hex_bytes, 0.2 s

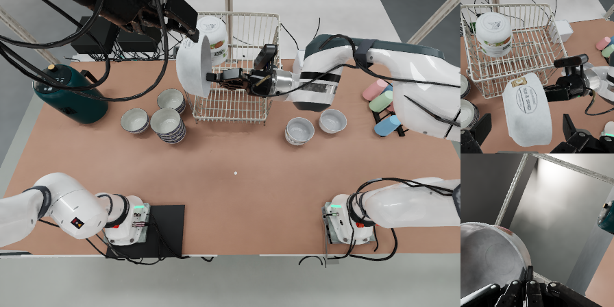R -63 404 389, -98 -19 0, -17 90 41, 4. L -106 249 340, 37 83 42, 91 -23 -35, 89. Camera 936, -1 93 36, 100 2 0

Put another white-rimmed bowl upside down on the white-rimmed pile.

7FA8057F57FB7F57FBFFF7D38138057BD7EC780000
